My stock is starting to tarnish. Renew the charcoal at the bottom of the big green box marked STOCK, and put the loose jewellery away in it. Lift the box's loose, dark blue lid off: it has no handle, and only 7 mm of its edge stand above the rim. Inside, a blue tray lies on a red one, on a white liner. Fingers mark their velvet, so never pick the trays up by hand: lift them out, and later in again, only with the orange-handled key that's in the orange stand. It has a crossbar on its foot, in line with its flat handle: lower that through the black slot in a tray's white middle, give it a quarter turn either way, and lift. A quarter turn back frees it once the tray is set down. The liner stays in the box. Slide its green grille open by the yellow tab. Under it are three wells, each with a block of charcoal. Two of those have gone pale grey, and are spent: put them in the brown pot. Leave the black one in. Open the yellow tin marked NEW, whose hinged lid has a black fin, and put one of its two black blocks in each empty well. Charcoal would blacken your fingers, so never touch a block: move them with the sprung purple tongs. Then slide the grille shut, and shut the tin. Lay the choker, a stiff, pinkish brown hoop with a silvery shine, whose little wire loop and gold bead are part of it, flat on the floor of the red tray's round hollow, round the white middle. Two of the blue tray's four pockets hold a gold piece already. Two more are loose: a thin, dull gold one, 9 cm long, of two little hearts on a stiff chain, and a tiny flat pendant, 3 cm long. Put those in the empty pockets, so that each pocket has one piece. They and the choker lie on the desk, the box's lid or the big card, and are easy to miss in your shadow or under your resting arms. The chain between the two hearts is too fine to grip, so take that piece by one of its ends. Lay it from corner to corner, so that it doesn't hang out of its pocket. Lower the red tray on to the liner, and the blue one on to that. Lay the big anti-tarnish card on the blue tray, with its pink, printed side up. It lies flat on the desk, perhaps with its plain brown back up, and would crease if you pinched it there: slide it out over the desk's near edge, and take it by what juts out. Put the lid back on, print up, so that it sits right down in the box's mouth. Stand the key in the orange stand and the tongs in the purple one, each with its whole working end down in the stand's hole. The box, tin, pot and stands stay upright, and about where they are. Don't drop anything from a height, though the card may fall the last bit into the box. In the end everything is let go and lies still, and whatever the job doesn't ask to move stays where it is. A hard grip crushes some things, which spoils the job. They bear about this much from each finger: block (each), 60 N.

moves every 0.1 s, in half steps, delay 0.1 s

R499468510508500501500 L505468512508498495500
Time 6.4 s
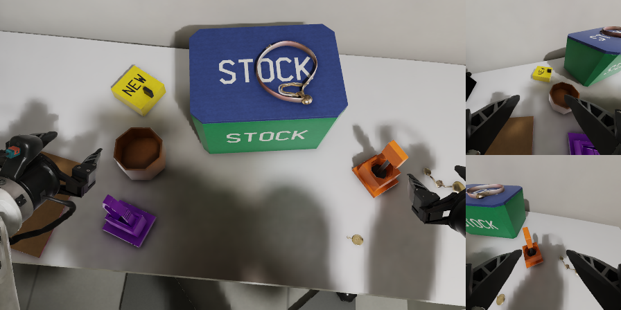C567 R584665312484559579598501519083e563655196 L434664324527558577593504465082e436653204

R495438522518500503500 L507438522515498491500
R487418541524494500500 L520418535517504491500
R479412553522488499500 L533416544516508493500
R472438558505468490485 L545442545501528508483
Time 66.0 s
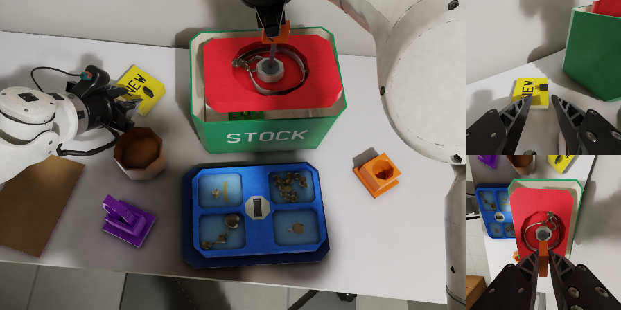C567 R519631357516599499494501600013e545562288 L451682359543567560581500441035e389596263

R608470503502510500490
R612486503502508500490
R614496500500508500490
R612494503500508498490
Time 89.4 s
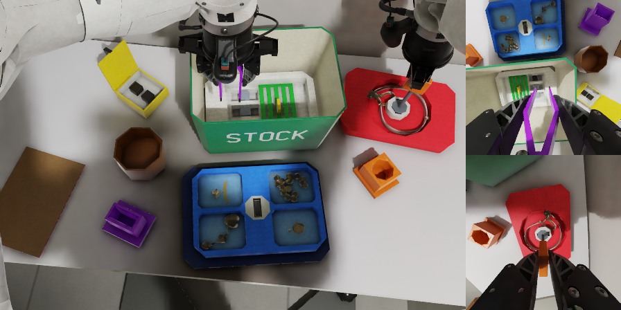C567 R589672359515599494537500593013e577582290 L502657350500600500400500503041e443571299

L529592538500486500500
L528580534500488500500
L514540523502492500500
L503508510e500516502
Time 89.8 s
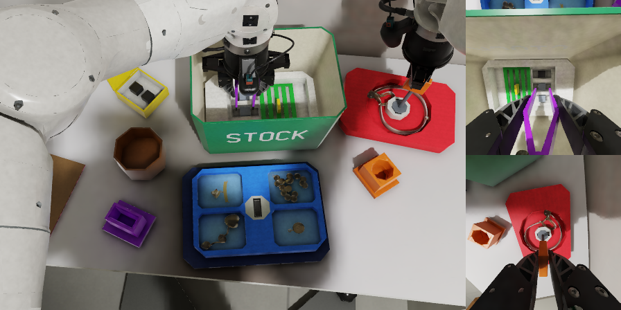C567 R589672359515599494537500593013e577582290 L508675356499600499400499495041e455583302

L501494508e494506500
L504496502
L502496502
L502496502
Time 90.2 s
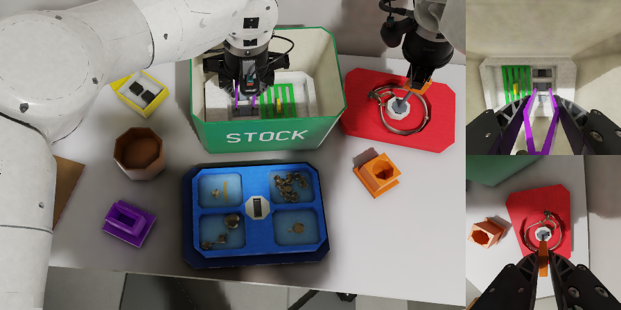C567 R589672359515599494537500593013e577582290 L508676357500600500400500494041e455585303

L502496502
L502496502
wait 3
L500512500
L502524498
L502532496
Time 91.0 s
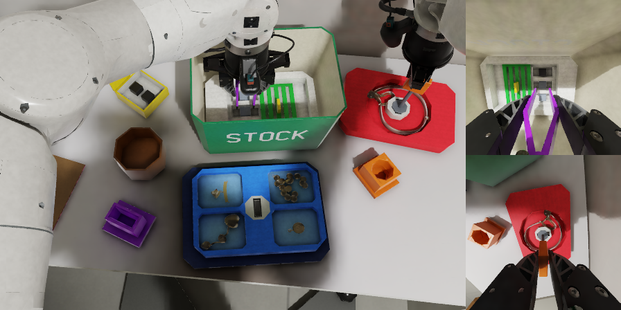C567 R589672359515599494537500593013e577582290 L508676357500600500400500494041e455586303

L500532498
L498520498500498500492
L498510496500498500492
L498504498500500500495
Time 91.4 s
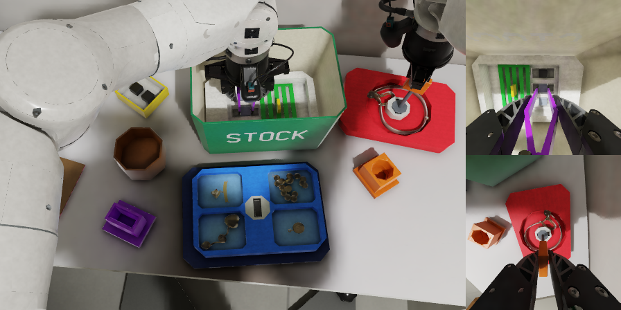C567 R589672359515599494537500593013e577582290 L508681357500600500400500493039e456588303

L500504498
L500504498498502500495
L498504498498502500505
hold
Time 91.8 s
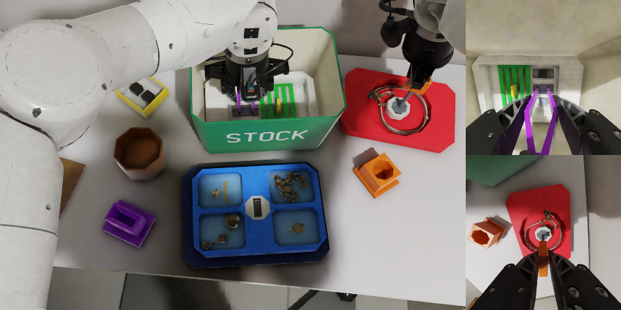C567 R589672359515599494537500593013e577582290 L508681357500600500400500494038e456588303

hold
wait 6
L500476500
L500454500
L490426499
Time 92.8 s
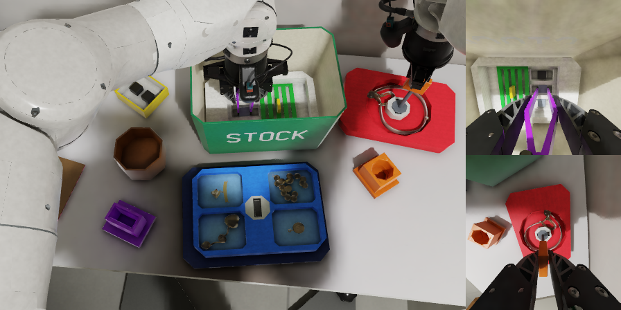C567 R589672359515599494537500593013e577582290 L507679356499600499400499493038e455587302

L479414491
L461394485
L452382477
L446376477
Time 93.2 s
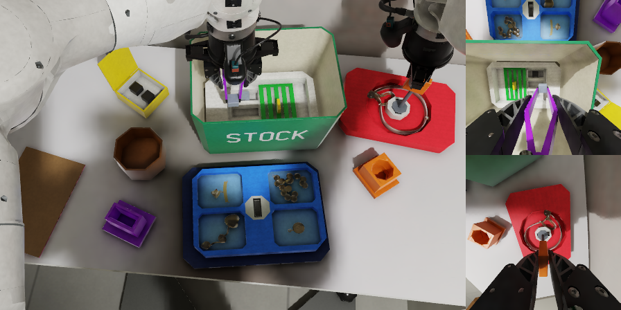C567 R589672359515599494537500593013e577582290 L500661354499600499400499493038e445576301

L448378475
L442382474
L436388472
L422452467
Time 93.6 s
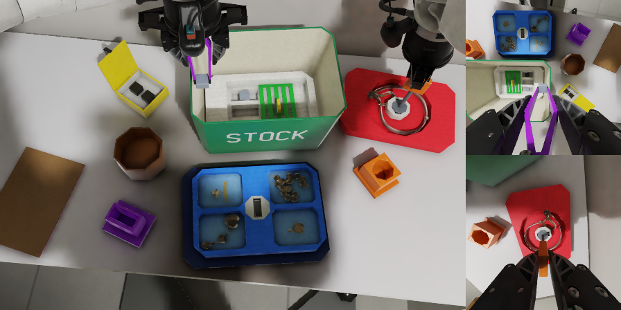C567 R589672359515599494537500593013e577582290 L486637348500600499400499493038e430564294

L413514464
L421568461e430512465
L438588468e444522474
L440598468
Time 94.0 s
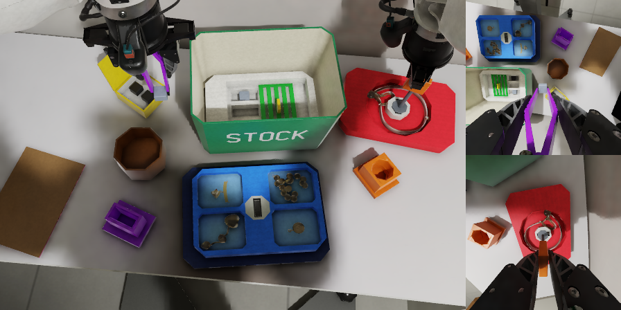C567 R589672359515599494537500593013e577582290 L467645342500600500400500493038e413565285

L442600468
L450588471
L454578477
L477540487
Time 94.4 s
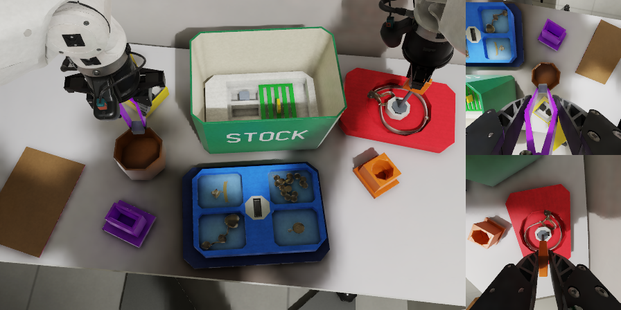C567 R589672359515599494537500593013e577582290 L456662337500600500400500493038e405572282

L498510494
L508494503
L506494504
L506494504
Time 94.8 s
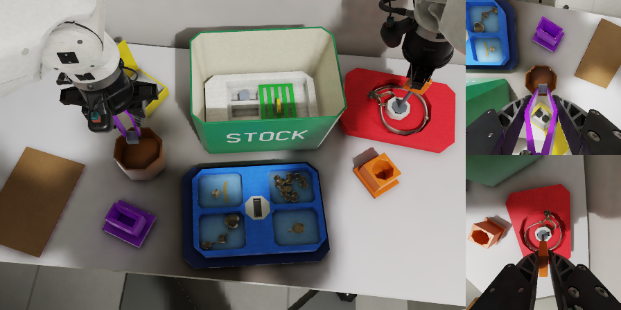C567 R589672359515599494537500593013e577582290 L454667335499600499400499493038e403574281

L504494504
L502494504
L502496502
hold
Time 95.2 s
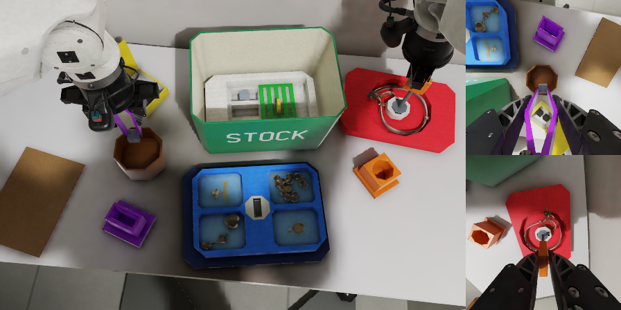C567 R589672359515599494537500593013e577582290 L455666336500600499400500493038e403574281

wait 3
L500520502
L502540504502498500500
L502552500
L500552498
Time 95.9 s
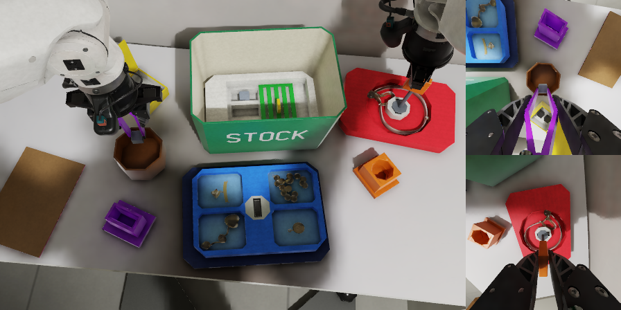C567 R589672359515599494537500593013e577582290 L456670336501600501400501493038e404576282

L498544498
L496536498
L496530500
L496530498
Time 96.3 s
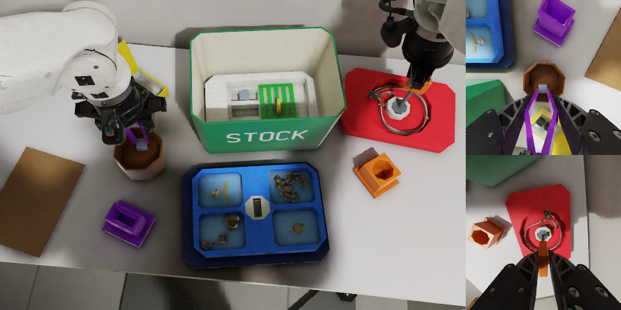C567 R589672359515599494537500593013e577582290 L456678336501600501400501493038e405579284

L498518498
L496508498
L496506498e498512500
L496506498
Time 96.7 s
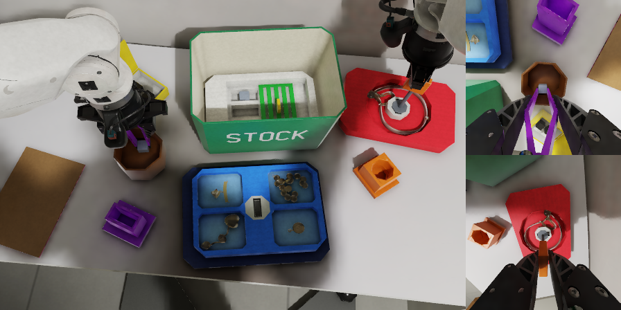C567 R589672359515599494537500593013e577582290 L456681337500600501400501493038e406580284

L496506498
L496504498
L498504498
hold
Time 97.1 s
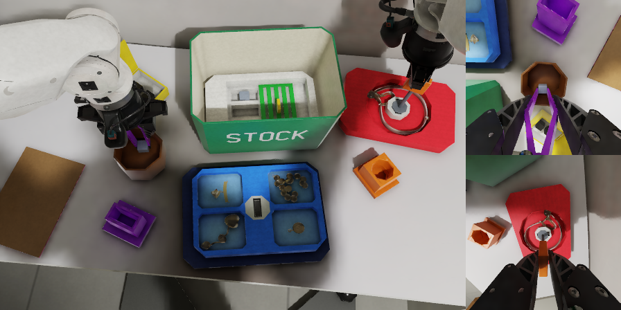C567 R589672359515599494537500593013e577582290 L456681337500600501400501493038e405581284

hold
L498502498498500502514
hold
L498502498500500500496
L500500498500500500489
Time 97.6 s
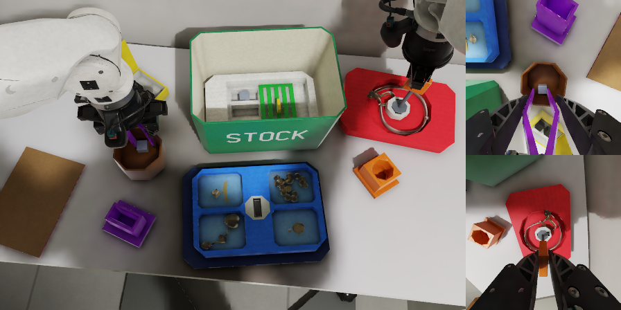C567 R589672359515599494537500593013e577582290 L455681337500600500400500493048e406581284

L502500498500500500493
hold
hold
hold
L502478498
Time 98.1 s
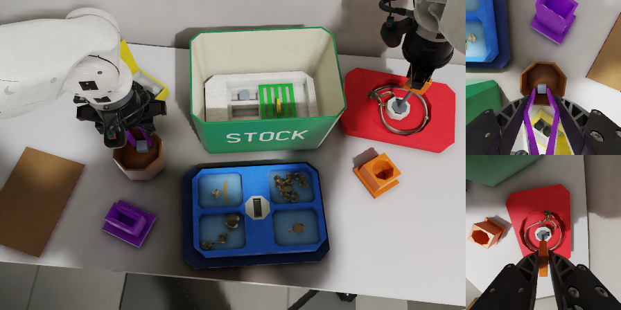C567 R589672359515599494537500593013e577582290 L455681337500600501400500493042e405581284

L502454498
L504436504
L506430506
L506448524502486498500
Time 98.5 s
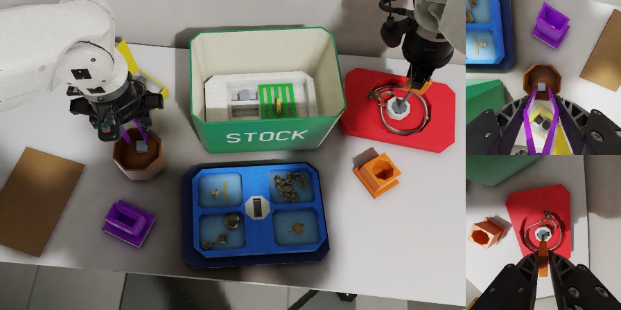C567 R589672359515599494537500593013e577582290 L455673336499600499400499492042e405578283

L503466544502470498500
L498484562502456500500
L499492574502448502500e534514532
L499502574502446502500e538522534
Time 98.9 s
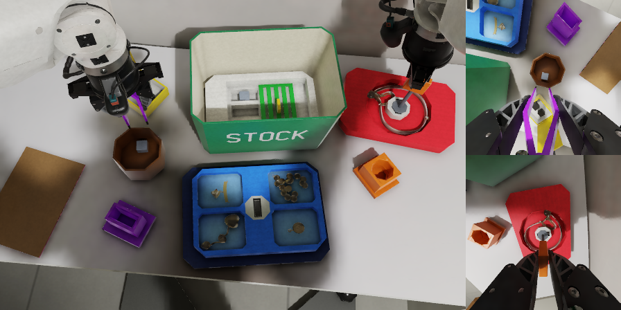C567 R589672359515599494537500593013e577582290 L455667345499600500405499468042e408576286

L501506572502446498500
L499510572502446498500
L497516572502446500500
L496514560500454500500
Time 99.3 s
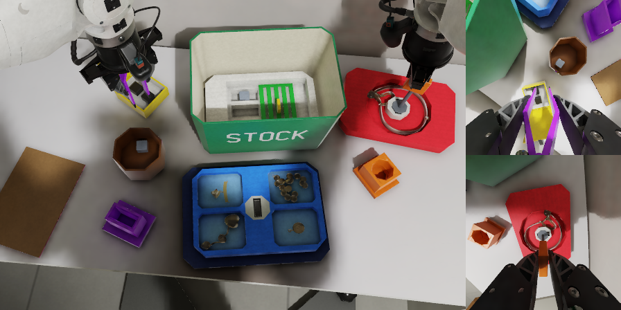C567 R589672359515599494537500593013e577582290 L455670359500600500425500434042e417581292

L497510550500462500500
L498502530502478500500
L501498510502494500500
L502494504
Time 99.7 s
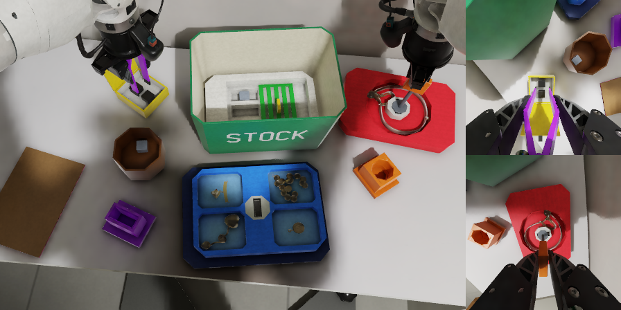C567 R589672359515599494537500593013e577582290 L455673366499600500441499419042e424585297

L502494504
L502496504
L502496504
L502496504
L502496502
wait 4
L500514502
L500528502
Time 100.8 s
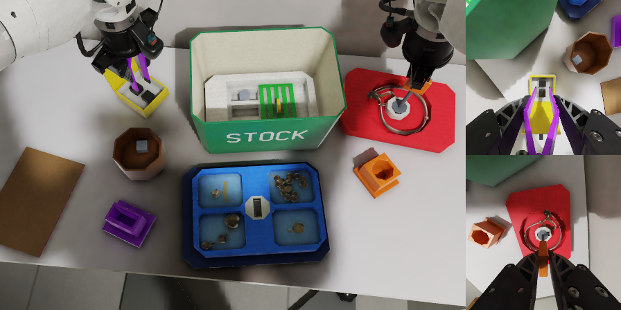C567 R589672359515599494537500593013e577582290 L455673367500600501441500419042e425585297

L498536500498502500500
L496534500
L494530500
L496530498
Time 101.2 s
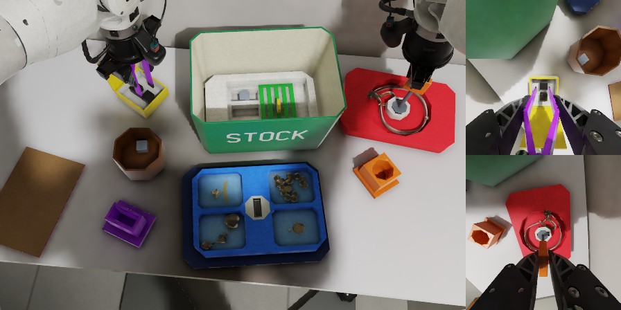C567 R589672359515599494537500593013e577582290 L455678367500600500441500420042e426588297

L498518498500500500492
L498508496500500500492
L496504498500500502494
L498502498498500502495
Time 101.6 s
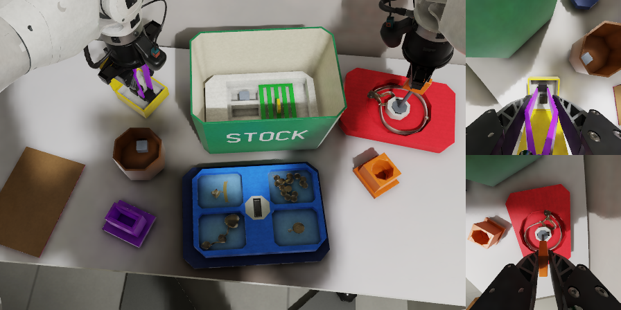C567 R589672359515599494537500593013e577582290 L455681367500600500441501419038e426589298

L498502498
L496502498
L498504498500500500506
hold
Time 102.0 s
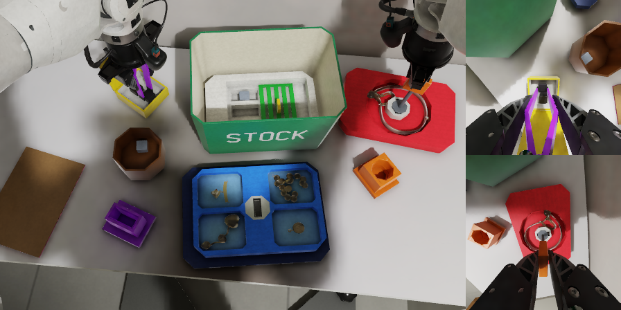C567 R589672359515599494537500593013e577582290 L455681367500600500441500419038e427589298

hold
hold
L500478498
L500456498
L510428501502506500500
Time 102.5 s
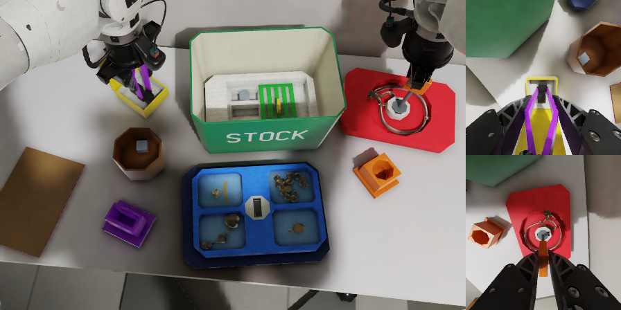C567 R589672359515599494537500593013e577582290 L455679367499600499441499419038e426588297

L520414501502512500500
L534390500500520498500
L542374497500526498500
L548368499504528498500
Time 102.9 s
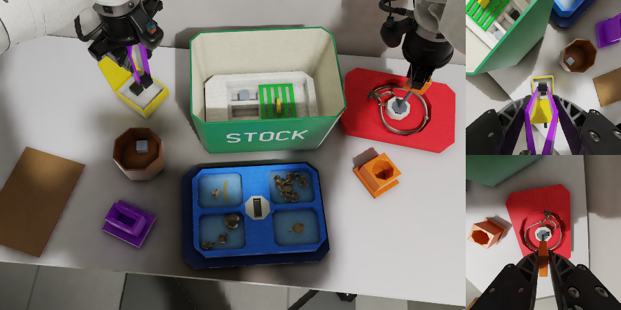C567 R589672359515599494537500593013e577582290 L458660366499600499433498426038e425579296

L546370497502528498500
L568388492502530498500
L590404490504532498500
L613450482502532500500e565464508
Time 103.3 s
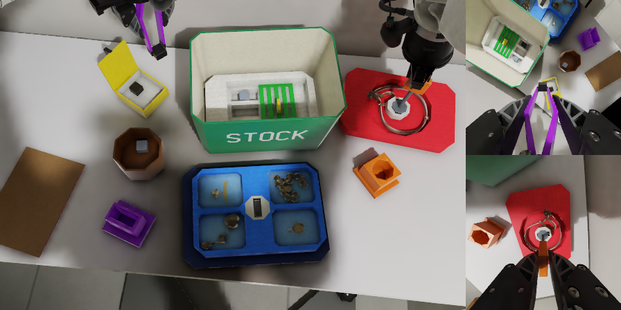C567 R589672359515599494537500593013e577582290 L471636364500600499418499443038e430570296

L623484482502530500500e577476511
L605536483500530500500
L587570488500530500500
L559602488500528500500
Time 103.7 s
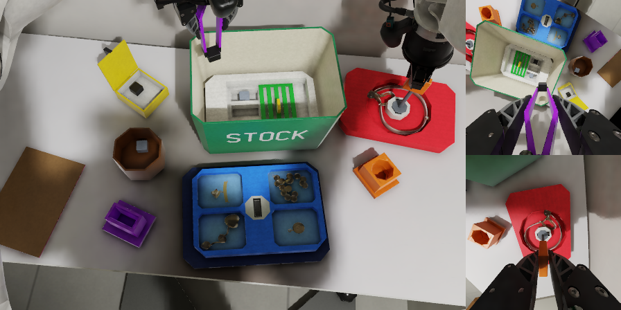C567 R589672359515599494537500593013e577582290 L494637360500600500407500463038e443567298

L544610491500526500500
L531616490498524500500e531546512
L537616490498526500500e537552512
L526602496500522500500
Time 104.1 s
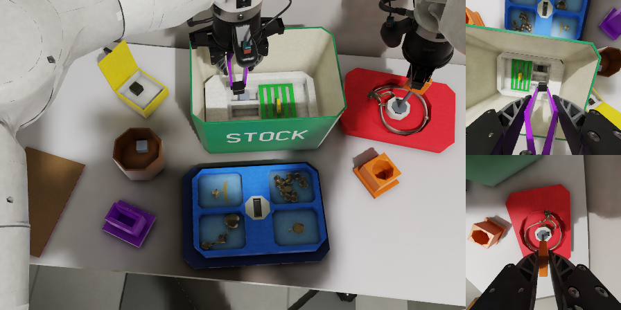C567 R589672359515599494537500593013e577582290 L504661358500600500401500483038e451577301

L528590494500518498500
L514546499500508500500
L504512500
L498494506
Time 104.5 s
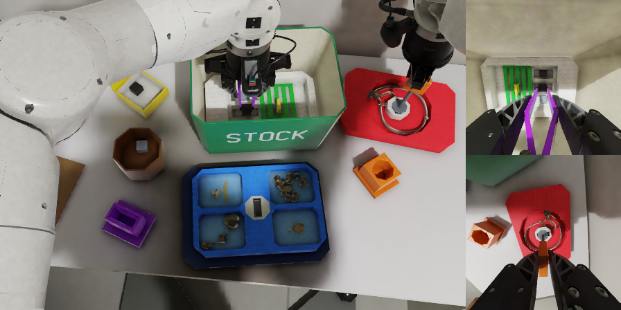C567 R589672359515599494537500593013e577582290 L508676357500600499400499493038e456585303

L500496504
L500496504
L500496502
hold
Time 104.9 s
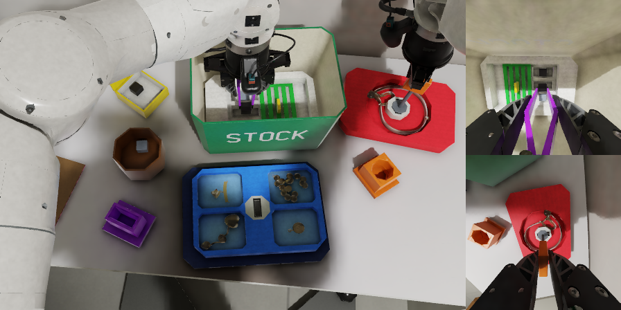C567 R589672359515599494537500593013e577582290 L508676357500600500400500493038e456585303

hold
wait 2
L500510500
L500522500500502500500
L500528500
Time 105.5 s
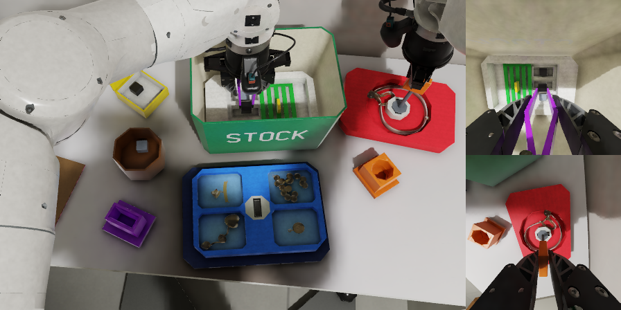C567 R589672359515599494537500593013e577582290 L508676358500600500400500493038e456586303

L498526498
L498522500
L498524500
L498516502
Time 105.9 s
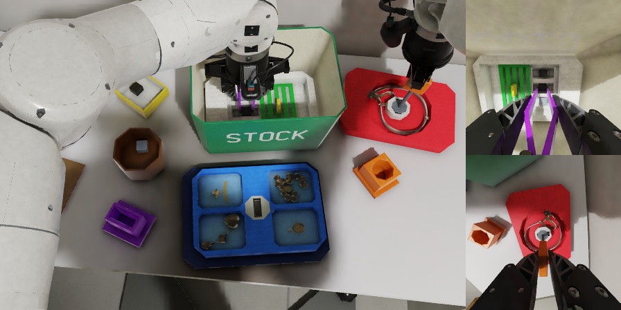C567 R589672359515599494537500593013e577582290 L508681357500600500400500494038e457588303

L498506500
L498504500
L498504500
L498504500
L498504500
L498504500
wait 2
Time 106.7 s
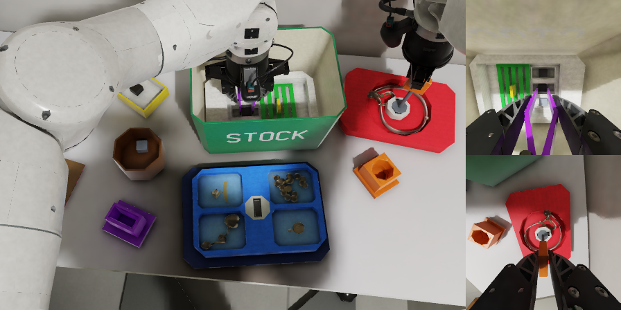C567 R589672359515599494537500593013e577582290 L508682358500600500400500494038e457589303

hold
hold
L500500500500500500514
hold
L498500498500500500495
